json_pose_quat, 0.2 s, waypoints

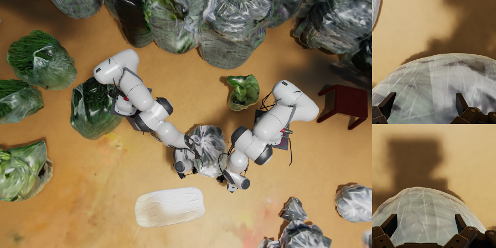R -334 -266 144, 24 32 -92, -75 66 4, 88. L -317 -38 173, 24 -23 -94, 74 67 3, 88. Camera -595 -11 1901, 32 5 -95, 20 -98 2
{"right": {"position": [-0.334, -0.266, 0.144], "rotation": [0.179, -0.399, 0.894, 0.101], "gripper": 0.088}, "left": {"position": [-0.317, -0.038, 0.173], "rotation": [0.161, 0.403, 0.899, -0.056], "gripper": 0.088}}

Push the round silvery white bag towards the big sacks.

{"right": {"position": [-0.305, -0.249, 0.153], "rotation": [0.205, -0.379, 0.896, 0.110]}, "left": {"position": [-0.283, -0.045, 0.171], "rotation": [0.184, 0.390, 0.901, -0.047]}}
